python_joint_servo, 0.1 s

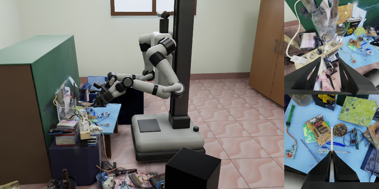R joints 14 5 -12 -113 -13 70 -11, 498 -122 82, 46 10 -88, 24 -97 1, 6. L joints 28 42 22 -143 28 52 -23, 480 247 241, 72 -33 -61, -42 -91 0, 50. Torso joints 249. Base. Camera 374 1709 830, -11 -93 -34, -99 12 0
right.servo_j([0.253, 0.085, -0.210, -1.975, -0.234, 1.218, -0.199])
right.gripper.move(0.006)
left.servo_j([0.484, 0.734, 0.386, -2.491, 0.483, 0.903, -0.401])
left.gripper.move(0.050)
torso.move(0.249)
base.move(0.000, 0.000, 0.000)

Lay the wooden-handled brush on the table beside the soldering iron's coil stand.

right.servo_j([0.285, 0.064, -0.168, -2.000, -0.231, 1.230, -0.176])
right.gripper.move(0.000)
left.gripper.move(0.052)
